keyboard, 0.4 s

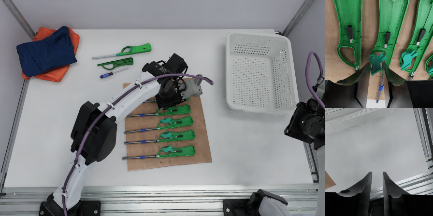R 407 685 221, 19 87 45, 92 0 -39, 20. L 17 828 367, 29 96 6, 20 0 -98, 15. Camera 870, 1 92 39, 100 -1 0

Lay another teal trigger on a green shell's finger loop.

R> x1 L> f2 s1 x15
